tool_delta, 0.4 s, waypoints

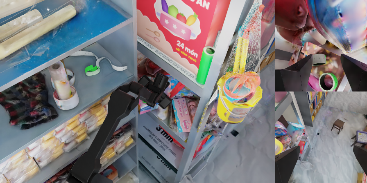R 529 587 348, 36 68 64, 87 1 -49, 86. L 84 1056 842, 7 67 74, 73 47 -49, 44. Camera 1209, 0 79 62, 100 0 0

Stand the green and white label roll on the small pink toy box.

done
